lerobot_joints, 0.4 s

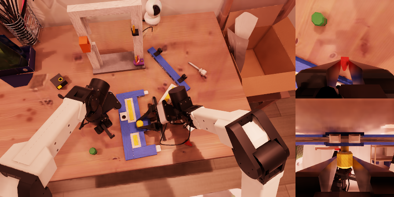R joints 20 124 64 8 -63 -49, 359 -12 44, -4 94 -34, -100 -4 0, 26. L joints -24 122 98 -65 0 36, 375 133 51, -1 1 -100, 87 49 -1, 16. Camera 152 -4 752, 40 -7 -91, -16 -99 0
{"right_j1.pos": 19.8, "right_j2.pos": 123.8, "right_j3.pos": 64.2, "right_j4.pos": 8.5, "right_j5.pos": -63.2, "right_j6.pos": -48.9, "right_grip.pos": 29, "left_j1.pos": -24.4, "left_j2.pos": 122.0, "left_j3.pos": 97.9, "left_j4.pos": -65.0, "left_j5.pos": 0.0, "left_j6.pos": 35.9, "left_grip.pos": 18}

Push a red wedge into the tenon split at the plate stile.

{"right_j1.pos": 19.8, "right_j2.pos": 124.7, "right_j3.pos": 63.8, "right_j4.pos": 7.1, "right_j5.pos": -59.0, "right_j6.pos": -48.9, "right_grip.pos": 0, "left_j1.pos": -27.5, "left_j2.pos": 119.8, "left_j3.pos": 94.5, "left_j4.pos": -63.1, "left_j5.pos": -0.1, "left_j6.pos": 52.0, "left_grip.pos": 0}
